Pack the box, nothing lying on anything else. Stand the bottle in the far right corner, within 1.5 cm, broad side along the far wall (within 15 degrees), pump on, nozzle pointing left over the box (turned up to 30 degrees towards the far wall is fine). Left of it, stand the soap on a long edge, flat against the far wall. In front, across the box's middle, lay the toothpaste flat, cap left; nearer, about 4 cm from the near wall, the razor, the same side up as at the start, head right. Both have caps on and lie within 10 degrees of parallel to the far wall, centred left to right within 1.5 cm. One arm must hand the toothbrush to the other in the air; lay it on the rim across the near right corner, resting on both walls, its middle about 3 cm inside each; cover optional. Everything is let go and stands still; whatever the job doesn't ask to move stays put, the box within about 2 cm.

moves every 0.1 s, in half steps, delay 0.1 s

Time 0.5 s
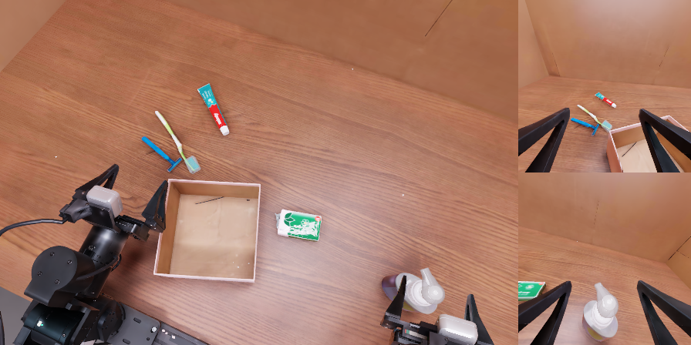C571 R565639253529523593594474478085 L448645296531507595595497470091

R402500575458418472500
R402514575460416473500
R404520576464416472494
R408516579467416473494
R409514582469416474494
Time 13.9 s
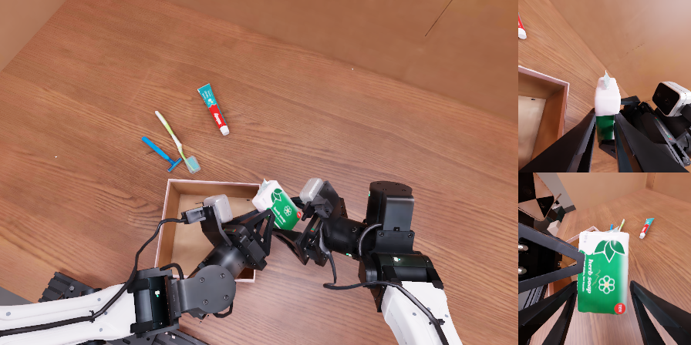C571 R510654282420548536551523583067 L504650283557528577561423483022

R572448476507506497500 L510474502502502495500
R600442455500522489500 L501456506504516509500
R611438444498532481500 L489438511507528525500
R622436435493546473500 L476418515513546540500
R633442434488556466500 L478408509515562550500
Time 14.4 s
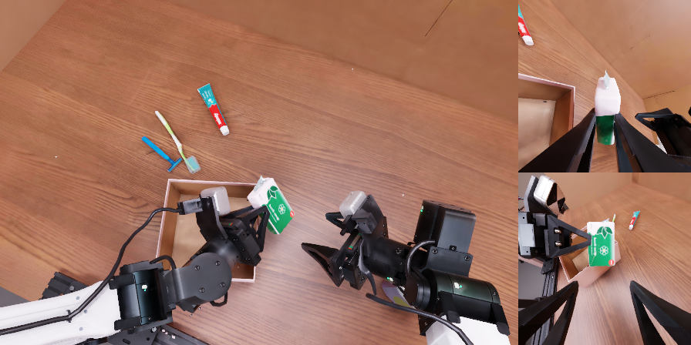C571 R526644272429556542564526573067 L500648284557538573570431481022

R638456432482562462500 L476424504517574560500
R641468429476566460500 L478442499517582565500
R642502420468568461500 L472468497517586569500
R642528411463568464500 L471482499517588569500
R630556412458568468500 L468496503517588571500
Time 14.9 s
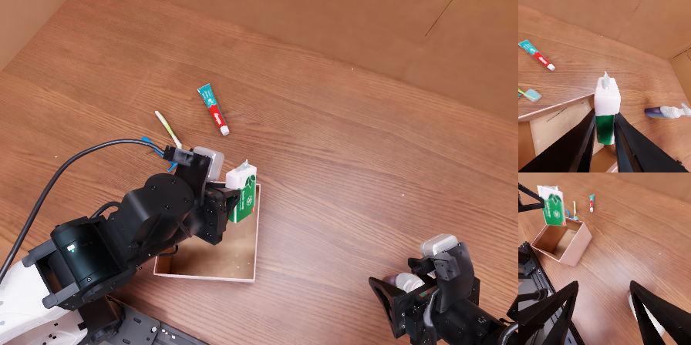C571 R552635255464575555592517537067 L487640288555566551582466454022

R617568417456568469500 L465500509517588571500
R579568440464558476500 L460502513517588571500
R552564458470552480500 L455504517517586571500
R530546474478536490500 L451512519515584572500
R517534480484526498500 L449518522514582574500
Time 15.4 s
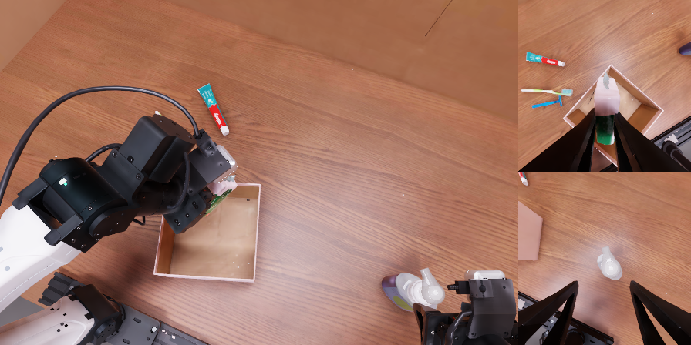C571 R569642245499588547600501501067 L476643288534590525557501418022

R511528485490516502500 L457528523514580579500
R504528489493510503500 L468534522514578579500
R502526490493508503500 L478536514510566570500
R501524491493508503500 L480534509507552558500
R499518494494506502500 L484518509508532538500
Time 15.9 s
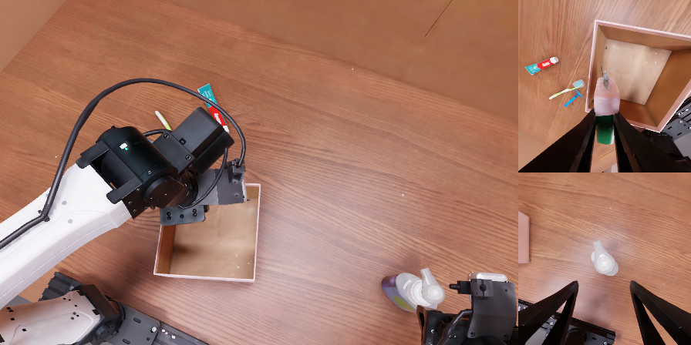C571 R570644243503590543600499494067 L469650289500598518509518402022

R500512496 L489504511507520521500
R499506498 L492498508506510513500
L496498506504508509500
L498498505503506507500
L500500504502506506500
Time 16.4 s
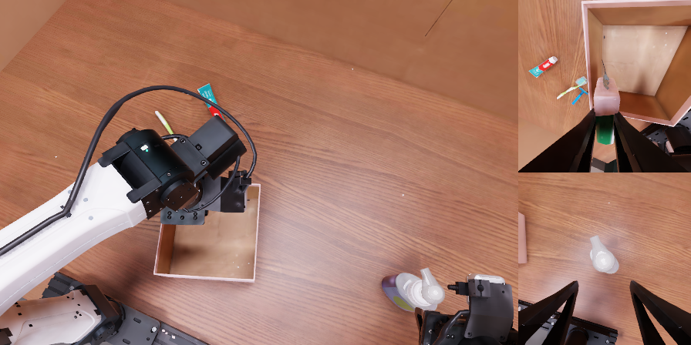C571 R570646243504591542600500492067 L467652290492597521498521402022

hold
hold
hold
hold
hold
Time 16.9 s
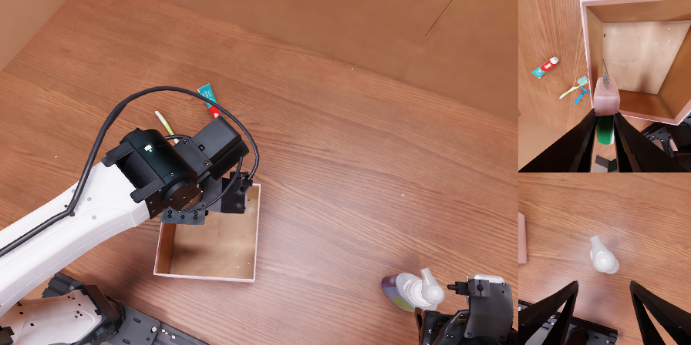C571 R570646243504591542600500492067 L467652290490597522495522402022

hold
L497520497
L491540495498502496500
L486570493
L480588489495502498500
L483590490
L483588492497500497500
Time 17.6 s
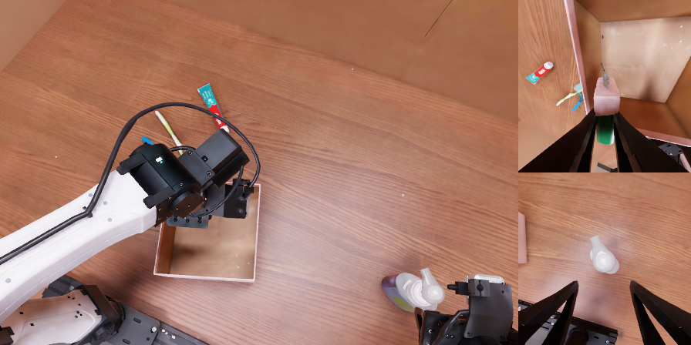C571 R570646243504591542600500492067 L468662291492597524493524403022

L484580494
L485574496495498498500
L482562499493498499500
L482550499493498499500
L482542499494498501500
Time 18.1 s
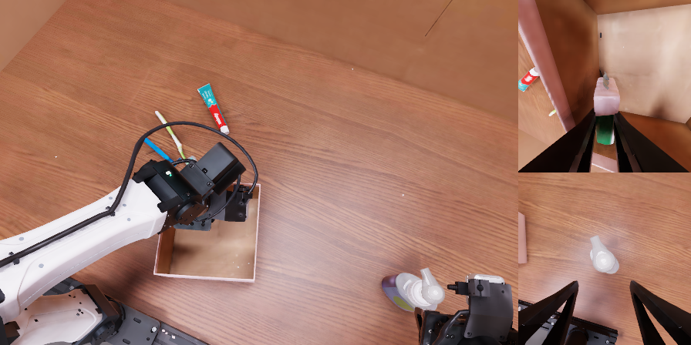C571 R570646243504591542600500492067 L468674294494596527493527404022

L482542499493498499500
L481538497491498499500
L482532494492498501500
L485526491494498501500
L487522490493498499500
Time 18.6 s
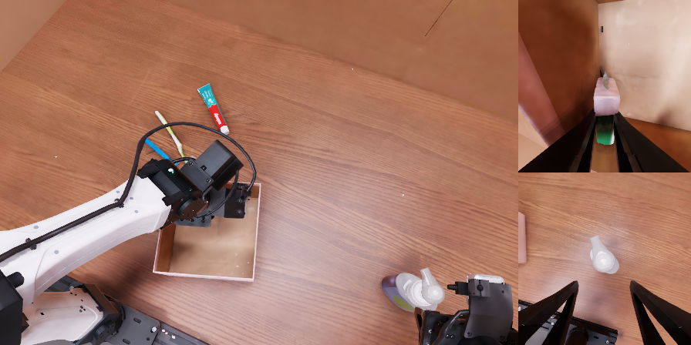C571 R570646243504591542600500492067 L467678296494596527493526404022

L486520488493498499500
L486518488493496499500
L486518488494496501500
L487518490493496499500
L489516489496498500500
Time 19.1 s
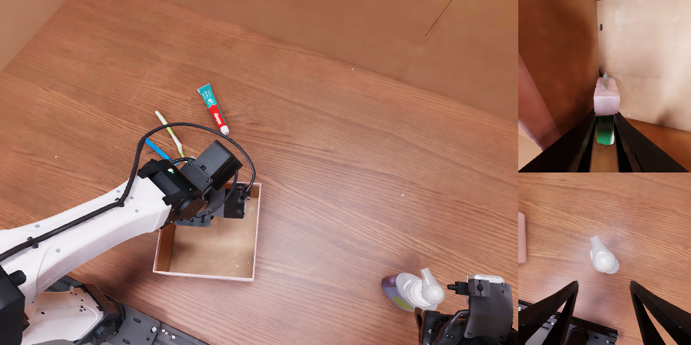C571 R570646243504591542600500492067 L467679295494596526493526404022

L494510492
L497506493
L498502494
L498502494
L498502496
L498502496
L498502496
L498502496
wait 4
L499500498497500499514
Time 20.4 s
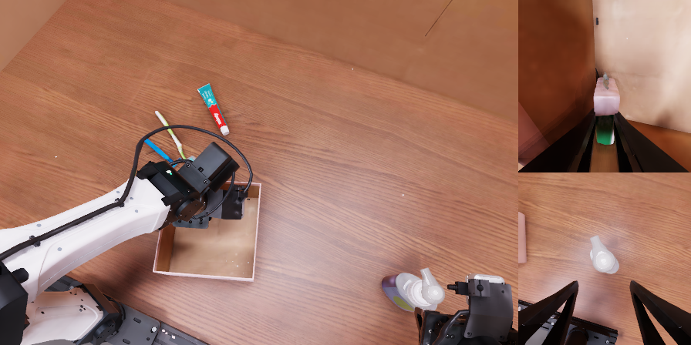C571 R570646243504591542600500492067 L466680295495597525494525403022

L501500497497500499507
hold
L503494507
L504494509
L502494510
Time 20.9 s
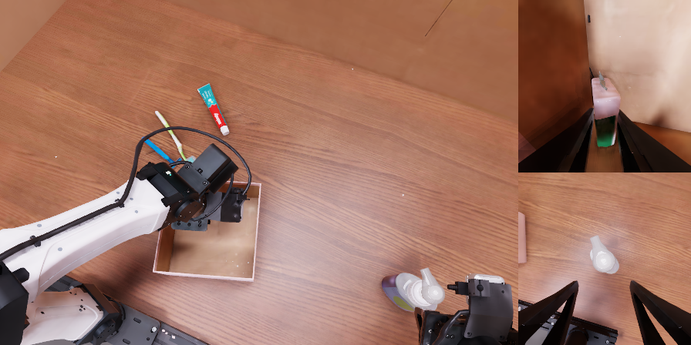C571 R570646243504591542600500492067 L465681293495597522494522403029

L502494510
L512480519507500497500
L521466528510500493500
L522452530510500493500
L518444527508500494500
L515424520508500494500
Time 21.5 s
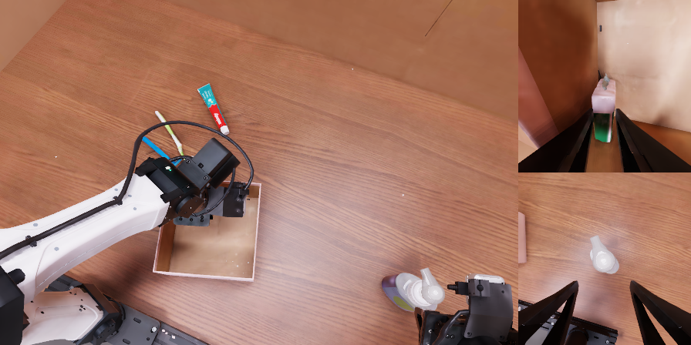C571 R570646243504591542600500492067 L467678296496597524494524403029

L515402515510500493500
L517374514513494490500
L516358513514490487500
L515390541516464482506
L515428572517440478506
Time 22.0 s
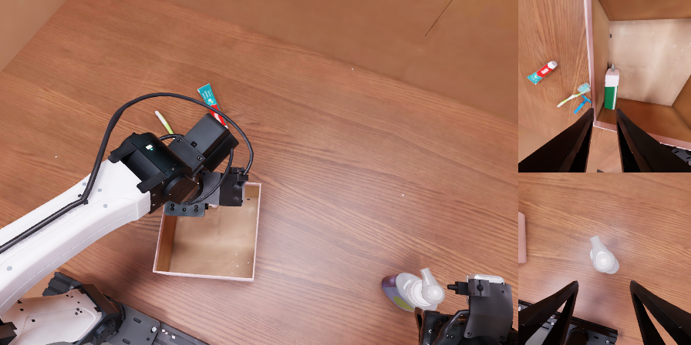C571 R570646243504591542600500492067 L467659296496597525497525403030

L509466598511416476508
L503490610507402475505
L504494616506396473507
L507488619509392470505
L507490617511392469506
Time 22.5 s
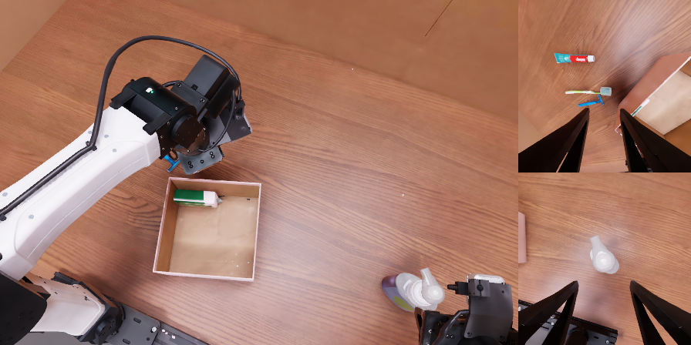C571 R570646243504591542600500492067 L470653316496596529549527417042

L505496613511390469505
L503512610509390470507
L503522610509388470505
L501538604508388473506
L499546600506388473505
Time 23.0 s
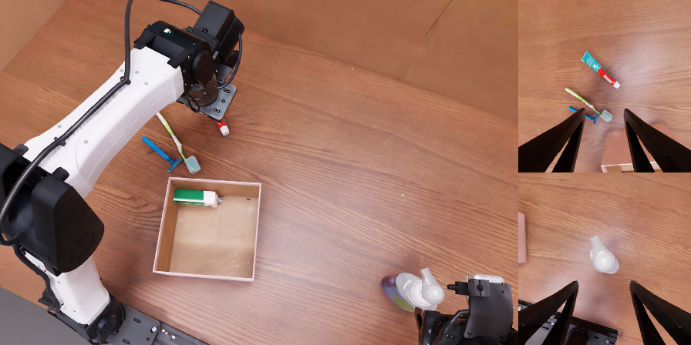C571 R570646243504591542600500492067 L472655339494595529593516467051

L496564576505388476500
L489576557501386478500
L487572525500404485500
L488562507500420489500
L492536501502448495500
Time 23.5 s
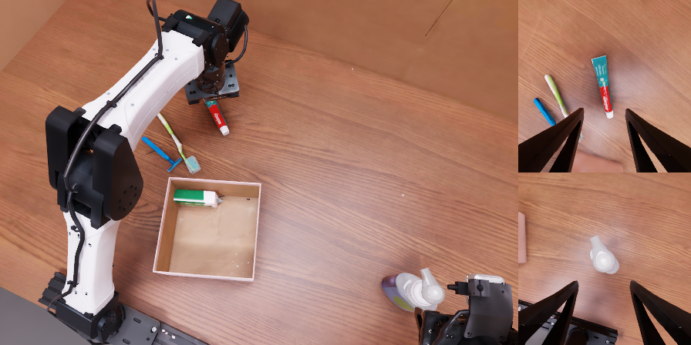C571 R570646243504591542600500492067 L472669350489597522596504529055

L494522501504468498500
L493522499501482502500
L493520499500488504500
L493516499500492504500
L494516501500494504500
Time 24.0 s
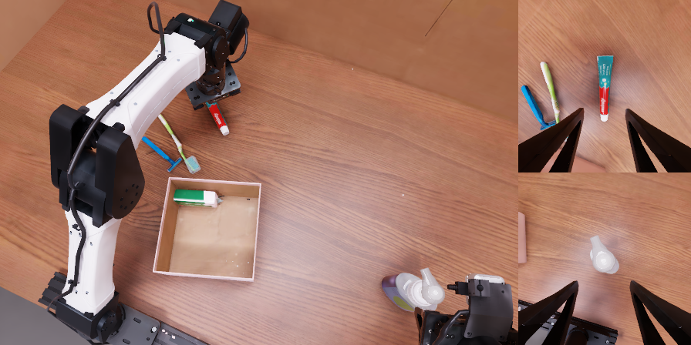C571 R570646243504591542600500492067 L472671351489597522590500544055

L493516499498496505500
L496512500
L497508499
hold
hold
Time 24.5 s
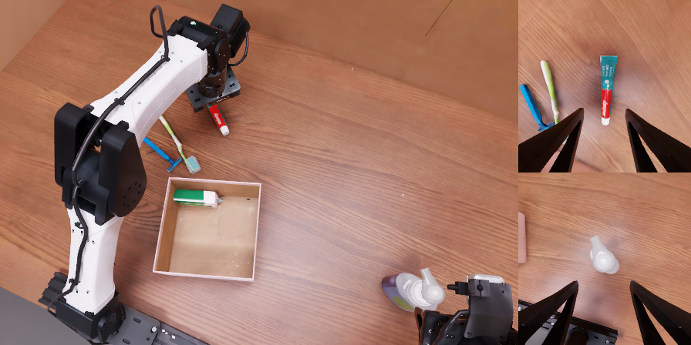C571 R570646243504591542600500492067 L471673351487597521588502547055

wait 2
L502496499
L503496501
L503496501
L503496501
L502496504
L502496504
L501514497500502500495
L499530494498504501495
L498556490496506502500
L499576487496506502500
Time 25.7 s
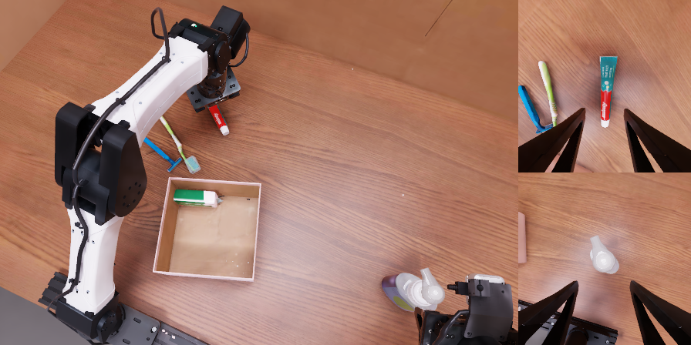C571 R570646243504591542600500492067 L471675351487597521588502547051

L501572491496506502500
L498566490496506502500
L499552492496504502500
L499544492496504502500
L499534494
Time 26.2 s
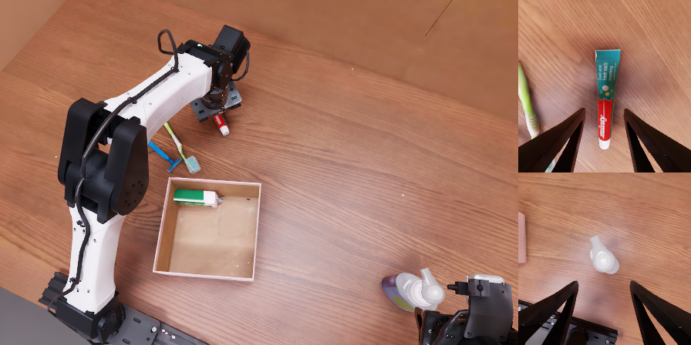C571 R570646243504591542600500492067 L471685352488597523589501545051

L499530492
L498524490
L498522490
L498520490
L498518490
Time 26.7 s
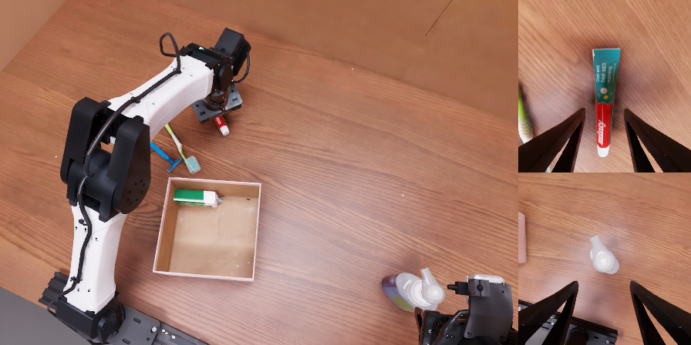C571 R570646243504591542600500492067 L471687352488596523589501545051

L498518490
L498518490
L498516490
L499510494
L501504497
hold
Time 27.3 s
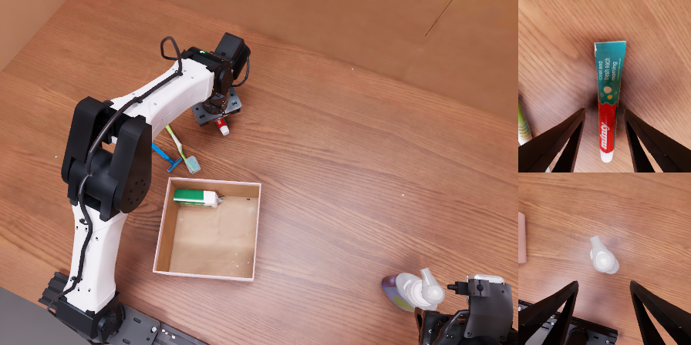C571 R570646243504591542600500492067 L471690351487597522590502544051

hold
L502500499499500498495
L502500499499500498495
L502500499499500498492
L502500499499500498492
L502500499499500498492
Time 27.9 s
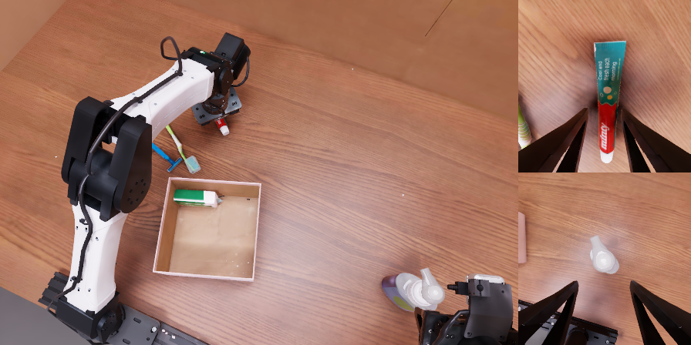C571 R570646243504591542600500492067 L471690351487597522590502544042

L502500499499500498492
L500500500500500500492
L500500500500500500492
L500498500500500500492
L500498500500500500492
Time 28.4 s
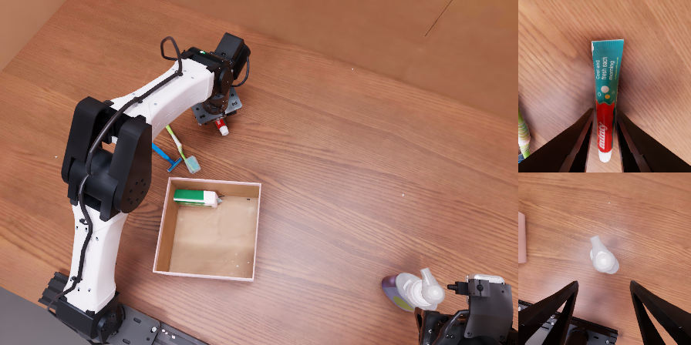C571 R570646243504591542600500492067 L471690351488597521590502544028

L498500501500500500492
L498498501500500500492
L500498500500500500495
L500498500500500500506
L504476509504500498500
